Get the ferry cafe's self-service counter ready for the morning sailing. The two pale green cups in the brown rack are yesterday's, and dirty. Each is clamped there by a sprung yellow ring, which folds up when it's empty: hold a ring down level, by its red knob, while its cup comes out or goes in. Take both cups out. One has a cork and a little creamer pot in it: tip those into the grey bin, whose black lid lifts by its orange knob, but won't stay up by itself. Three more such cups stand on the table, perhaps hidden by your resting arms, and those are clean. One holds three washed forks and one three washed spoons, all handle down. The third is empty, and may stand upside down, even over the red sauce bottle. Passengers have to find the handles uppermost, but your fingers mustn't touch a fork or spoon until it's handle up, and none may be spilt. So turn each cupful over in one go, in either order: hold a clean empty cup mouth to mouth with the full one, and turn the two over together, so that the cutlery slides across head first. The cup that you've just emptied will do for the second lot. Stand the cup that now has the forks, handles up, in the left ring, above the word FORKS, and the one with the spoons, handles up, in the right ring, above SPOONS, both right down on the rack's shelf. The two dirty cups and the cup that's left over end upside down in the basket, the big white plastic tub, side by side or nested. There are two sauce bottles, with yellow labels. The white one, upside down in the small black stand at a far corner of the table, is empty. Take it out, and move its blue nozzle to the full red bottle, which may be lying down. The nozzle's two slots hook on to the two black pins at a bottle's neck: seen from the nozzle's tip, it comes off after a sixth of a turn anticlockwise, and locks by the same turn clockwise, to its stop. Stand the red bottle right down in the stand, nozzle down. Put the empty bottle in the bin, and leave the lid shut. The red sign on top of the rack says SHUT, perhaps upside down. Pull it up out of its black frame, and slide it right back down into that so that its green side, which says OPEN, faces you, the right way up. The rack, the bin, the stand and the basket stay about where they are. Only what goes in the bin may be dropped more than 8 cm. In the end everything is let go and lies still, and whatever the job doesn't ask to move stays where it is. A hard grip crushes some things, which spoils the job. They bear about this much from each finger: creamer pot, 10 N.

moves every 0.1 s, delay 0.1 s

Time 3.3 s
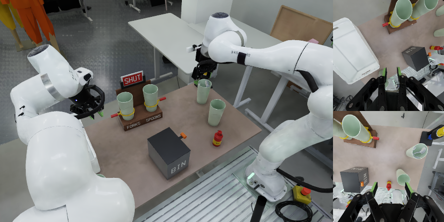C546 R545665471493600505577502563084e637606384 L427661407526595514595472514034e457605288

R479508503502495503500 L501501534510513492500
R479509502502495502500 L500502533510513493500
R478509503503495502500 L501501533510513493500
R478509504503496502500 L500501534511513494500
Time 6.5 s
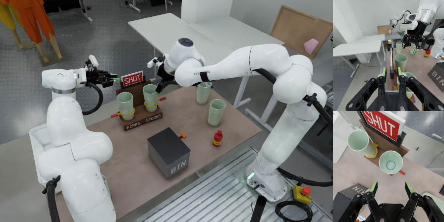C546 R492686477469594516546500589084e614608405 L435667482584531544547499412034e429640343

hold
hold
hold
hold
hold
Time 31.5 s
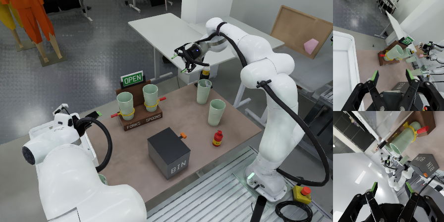C546 R513659497429518432556573461083e606622437 L417680418533543584566426512084e465605280

R533506491513492512500 L493501471489497488500
R533505491513493512500 L492502471490497488500
R533507491512494512500 L493503471490496488500
R533509492513494512500 L493503472490496488500
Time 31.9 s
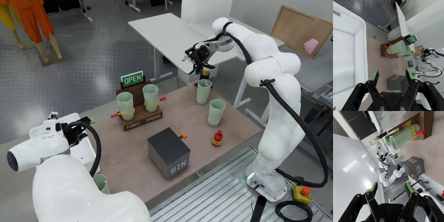C546 R529661494434519428543589485083e611619436 L413682404537549579548417529084e468606275

R532511492513493512500 L494503471489497489500
R532512492512493512500 L493504471489497489500
R531513492512494512500 L494505471490497488500
R531515492513495513500 L495506472490497488500
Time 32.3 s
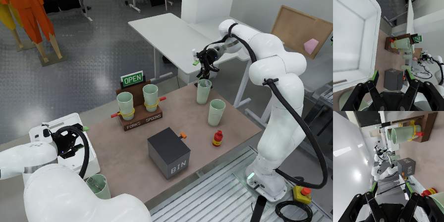C546 R542666491437521425525597506083e615618434 L411684392542554573531416545084e470606273

R530516492513494513500 L495507472490497489500
R530517493512494513500 L494507472489497489500
R528519495512495513500 L495507472490497489500
R528520495513495513500 L494508472490497489500
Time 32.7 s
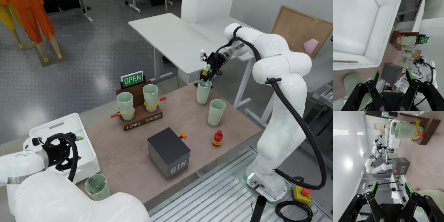C546 R553672489438522424506597523083e618617434 L410687381548557567516419557084e469606272

R527521494513495513500 L495511474490497489500
R526522495513496513500 L495512474489497488500
R525524495512496513500 L495513475489497488500
R525525495513496513500 L494513475490497489500
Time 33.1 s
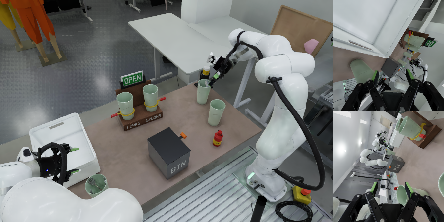C546 R564681487439524425485590541083e620616434 L408692369555558561498428570084e467606274

R523525496513496513500 L495515476490497489500
R522527497513497513500 L496516477489497489500
R522528497513497513500 L496517478489498489500
R521529497513497512500 L496518478490498489500
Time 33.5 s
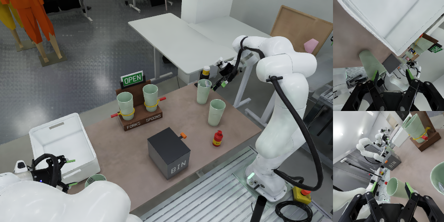C546 R574691485437526427465575556083e622617435 L407699359562557555483442580084e462605277

R519529496514497512500 L497520479490497489500
R518530496514497513500 L498521480489497490500
R517531496514498512500 L500521482489497490500
R516531496514498512500 L500522482490497489500
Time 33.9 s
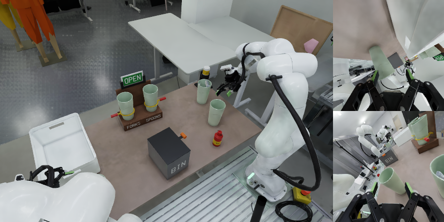C546 R583705484434529430449551569083e624618437 L408708349569554548469462587084e453606282

R512532495514498512500 L502524484490497489500
R510532494514498512500 L503525486489498490500
R506520496508499506500 L501514494494499495500
R502516495507500505500 L503511497495499495500
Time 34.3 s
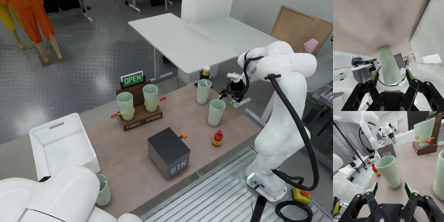C546 R587716482431530434441530575083e625619439 L410717343575550544462477590084e446606286

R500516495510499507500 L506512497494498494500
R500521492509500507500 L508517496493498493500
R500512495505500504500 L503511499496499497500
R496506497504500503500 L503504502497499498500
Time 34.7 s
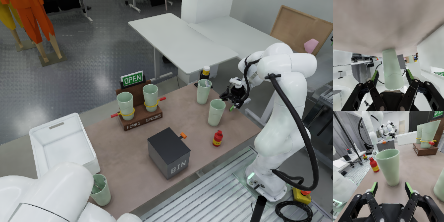C546 R588723479429531437439516577083e625619439 L413722342578547542458489590084e442607288

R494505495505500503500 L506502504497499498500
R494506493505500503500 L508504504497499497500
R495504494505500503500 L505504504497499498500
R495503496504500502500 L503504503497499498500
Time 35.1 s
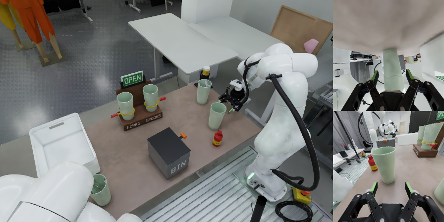C546 R586725477427532439438508578083e625618438 L415723342579545541457494590084e442607289

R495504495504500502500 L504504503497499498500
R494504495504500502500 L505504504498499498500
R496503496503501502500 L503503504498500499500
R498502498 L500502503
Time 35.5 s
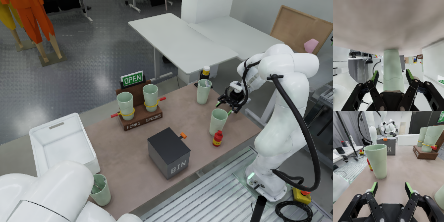C546 R584726475426532441438502578083e625617436 L418724343580544540456499590084e441608289

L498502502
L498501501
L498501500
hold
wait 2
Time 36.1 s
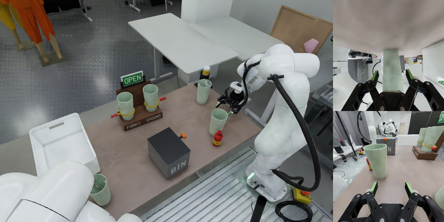C546 R583726475426533442438501579083e625616435 L418724344580545539456500590084e441608289

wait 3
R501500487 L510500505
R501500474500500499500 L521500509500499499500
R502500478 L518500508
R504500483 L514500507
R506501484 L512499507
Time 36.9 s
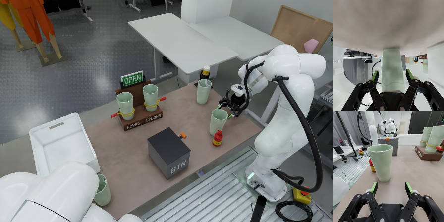C546 R584726468426533442439501579083e627614430 L424724346581544540456500590084e444607288

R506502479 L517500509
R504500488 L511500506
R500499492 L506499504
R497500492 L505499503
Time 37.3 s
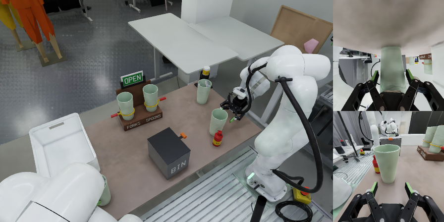C546 R585726462426533442439501579083e628612427 L428724348581544540456500590084e447606287

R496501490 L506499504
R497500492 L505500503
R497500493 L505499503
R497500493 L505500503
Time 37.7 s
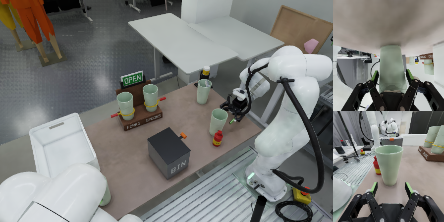C546 R584726458426533442438501579083e629611425 L430724349581544540456500590084e448606287

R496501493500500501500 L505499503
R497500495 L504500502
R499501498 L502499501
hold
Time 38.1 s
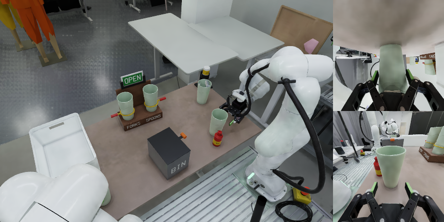C546 R583727456426532441438500579083e629611424 L432724350581544540456500590084e449606287

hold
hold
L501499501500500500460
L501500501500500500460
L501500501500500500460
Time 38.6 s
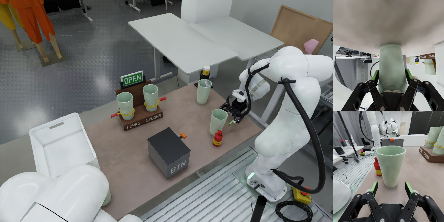C546 R583727456426533442438500579083e629611424 L432724350581544540456500590080e449606287

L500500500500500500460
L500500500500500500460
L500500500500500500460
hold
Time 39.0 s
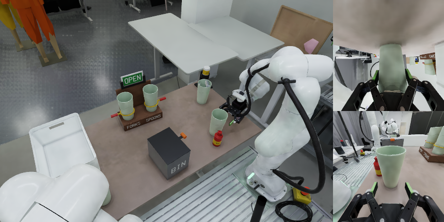C546 R583727456426532442438500579083e629610424 L432724350581544540456500590079e449606286

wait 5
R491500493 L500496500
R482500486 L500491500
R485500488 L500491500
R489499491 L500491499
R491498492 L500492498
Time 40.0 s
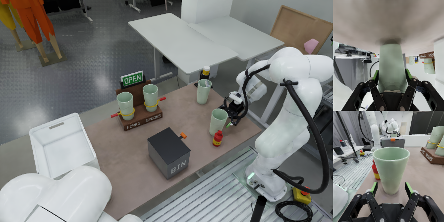C546 R577727452426532441438500579083e628609421 L432721351580544540455500589079e451606285

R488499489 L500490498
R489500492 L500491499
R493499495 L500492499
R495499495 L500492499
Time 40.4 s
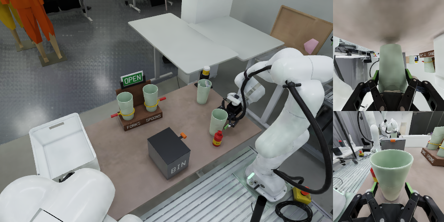C546 R573727448426532441438500579083e628609418 L432718351580544540455500589079e454605283

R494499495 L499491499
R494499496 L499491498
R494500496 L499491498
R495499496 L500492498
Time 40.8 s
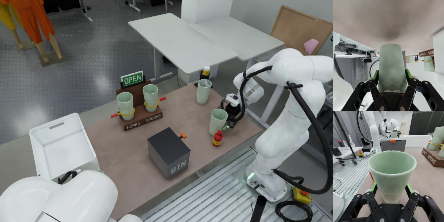C546 R571727447426532441438500579083e628608417 L432716351580544540455500589079e455605282

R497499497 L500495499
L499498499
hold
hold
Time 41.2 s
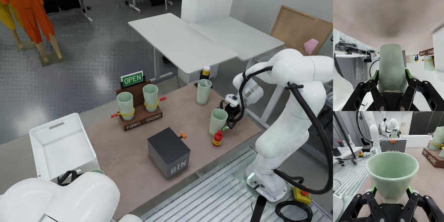C546 R570727446426532441438500579083e628608417 L432714351580544540455500589079e456605281

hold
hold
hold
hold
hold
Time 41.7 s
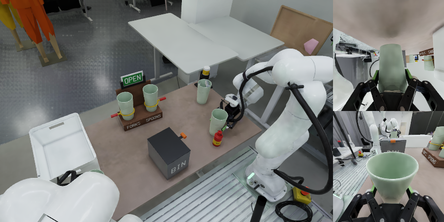C546 R570727446426532442438500579083e629608416 L432714350580544540455500590079e456605281

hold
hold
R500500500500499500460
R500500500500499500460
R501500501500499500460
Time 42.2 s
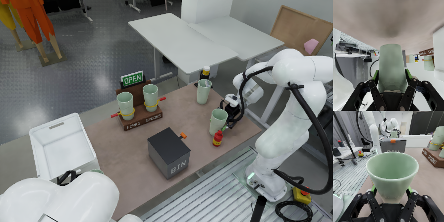C546 R570727446426533441438500578079e629608416 L432714350581544540456500590079e456605281

R501500501500500500460
R500500501500500500460
R500500500500500500460
hold
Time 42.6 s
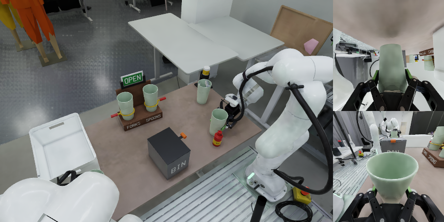C546 R570727446426533441438500578077e629608416 L432714350581544540456500590079e456605281

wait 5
R500492500
R500485500
R500474500
R501470499
R501482498
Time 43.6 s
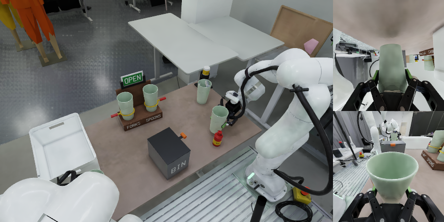C546 R570719446426533441438500578077e631607411 L432714350581544540456500590079e456605281

R501496499
R500504499
hold
hold
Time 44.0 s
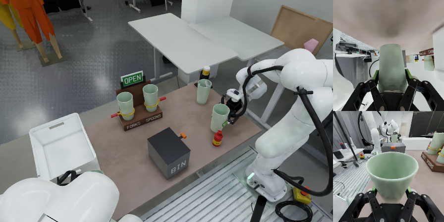C546 R571717446426533441438501578077e633606408 L432714350581544540456500590079e456605281

hold
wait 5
R491488497494500497490 L505494505
R482476495489500494490 L509489510
R482475496491499495490 L509488511
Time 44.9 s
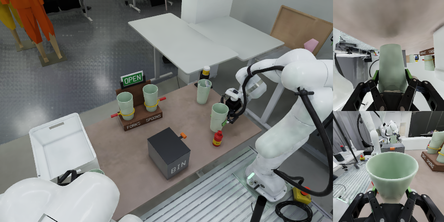C546 R567712445427531439438510578077e633606406 L433712352581544539456500590079e457605281

R484477497491500495490 L509489509
R483476495487500495490 L510489510501499500490
R482477495489499495490 L510488510
R482477496490499495490 L510488510
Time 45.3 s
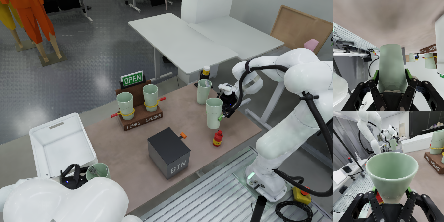C546 R559702443430527434439526575077e633605403 L437707356581544540456499590079e461605278

R482475494488500494490 L510488511
R484477495490500495490 L510489511
R483478494490500494490 L509489510501500501490
R483475492487500494490 L509489511
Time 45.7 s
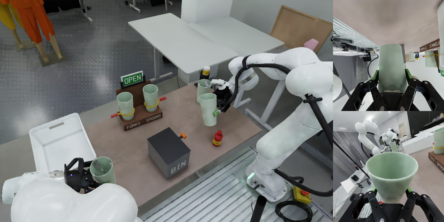C546 R553694441432522431442541570077e633605401 L440703360581544540456499590079e465606276

R484477493490499495490 L510489510
R484478494490499495490 L510489510
R483475492487500494490 L509488511
R485478493490499495490 L509489510
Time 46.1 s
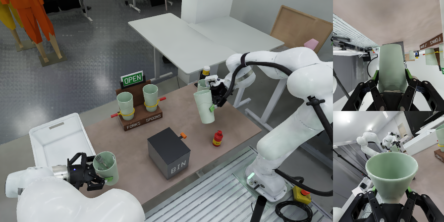C546 R546684438433516427446558562077e633605400 L443699363581544540457498590079e468606273

R485478493490499494490 L509489511501500501490
R484474491487500493490 L509488511
R485479492490500495490 L509489511
R485479491491500495490 L509489511
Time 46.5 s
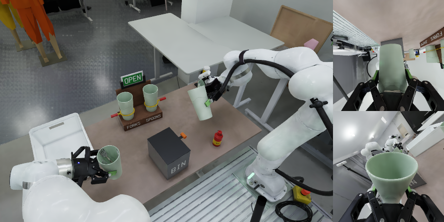C546 R539673433435509424452573549077e633605398 L448693368581544539457497590079e471607271

R484476491487500493490 L509488511501499500490
R486478491490499495490 L509489510
R487479491491499495490 L508489510501499501490
R485475490487500493490 L509488512
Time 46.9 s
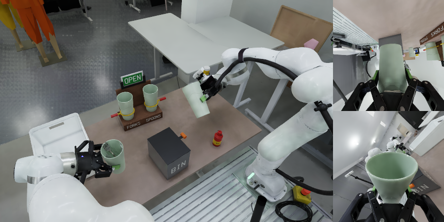C546 R534666430436503423458582538077e634605396 L451690372581544540457496590079e472607269

R487479491490500495490 L509489511
R487479491491500494490 L509489510501500501490
R486476491487500492490 L509488511
R487479490490500495490 L508489510
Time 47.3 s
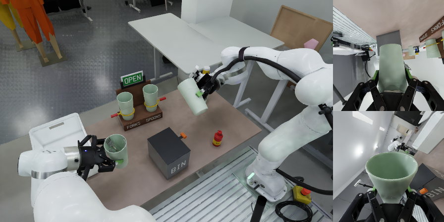C546 R527655425436495423469593521077e635605393 L455684376580544540458494591079e474608268

R487480491491500495490 L508490511501500501490
R486476491487500493490 L509488511
R488479490490500495490 L509489510
R488480491491500494490 L509489510501499501490
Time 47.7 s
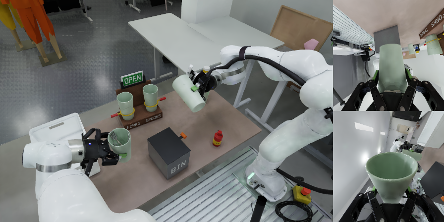C546 R523647421436490424475597508077e637605390 L458680380580544540459493591079e475608267

R487476490487500492490 L509488512502499500490
R488480490490500495490 L509489511
R488480491491501495490 L508489510501500501490
R487476491487500493490 L509488511502500501490
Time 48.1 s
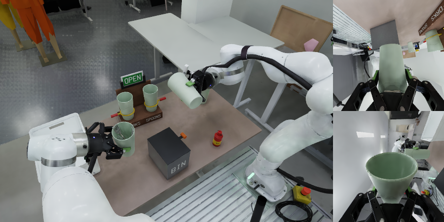C546 R518638417434484427486599491077e640606386 L462676384580544541459490591079e475608266

R489480490491500495490 L509489510
R488480490491500494490 L509490510501499501490
R487475492486500492490 L509487511502499501490
R489480491491500495490 L509488510
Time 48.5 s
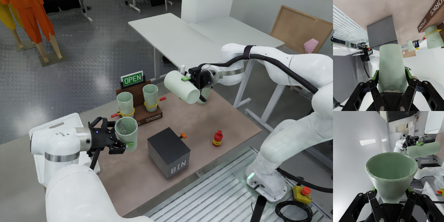C546 R512628413433477430496596473077e643606383 L466670389580544541460487591079e476609265

R489480491491501494490 L508490510501500500490
R488475492486500492490 L508488512502500500490
R489481490491500495490 L508489511
R488481490492500494490 L509490511501500501490
